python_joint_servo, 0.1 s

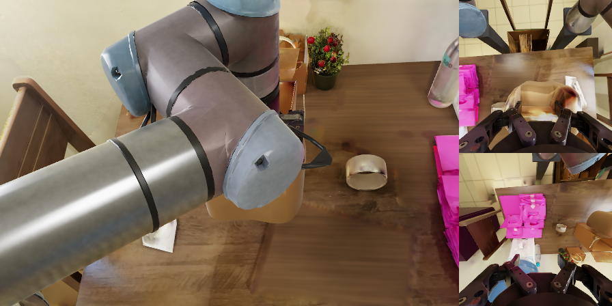R joints 44 -126 110 -94 -70 -40, 378 -373 431, 48 1 -88, 1 100 2, 87. L joints 40 -96 107 -101 -89 -47, 389 54 262, 2 0 -100, 4 100 0, 76. Camera 4 9 814, 57 13 -81, 8 -99 -10
right.servo_j([0.770, -2.192, 1.920, -1.648, -1.220, -0.702])
right.gripper.move(0.087)
left.servo_j([0.690, -1.676, 1.864, -1.768, -1.560, -0.829])
left.gripper.move(0.076)

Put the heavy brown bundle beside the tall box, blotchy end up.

left.servo_j([0.675, -1.657, 2.102, -2.030, -1.554, -0.844])
left.gripper.move(0.088)
